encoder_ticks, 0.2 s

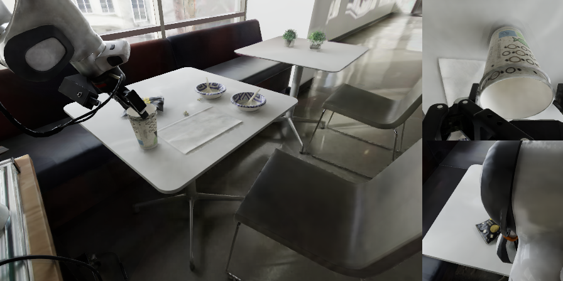R joints 16 -3 -5 -169 0 190 -1, 423 75 124, 40 7 -91, -18 98 0, 89. Camera 222 -534 442, 51 64 -57, 78 -63 -1
2225,2009,1986,123,2050,4213,2035,89

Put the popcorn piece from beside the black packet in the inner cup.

2173,1926,2040,104,2073,4140,2012,89
